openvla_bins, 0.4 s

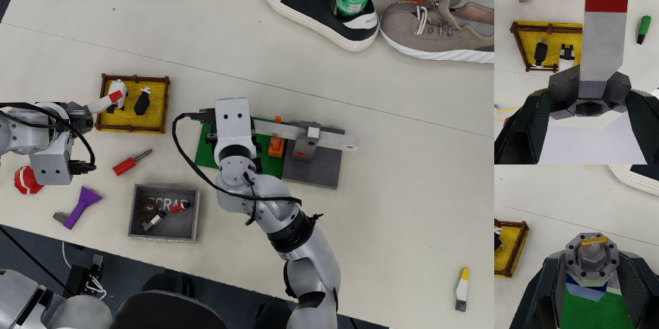R -26 -82 858, -7 -68 73, 100 -8 2, 36. L -280 -67 819, -1 -12 99, -100 0 -1, 56. Camera 947, 0 -29 -96

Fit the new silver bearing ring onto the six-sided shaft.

128 130 134 128 128 128 79 128 128 128 128 128 128 141
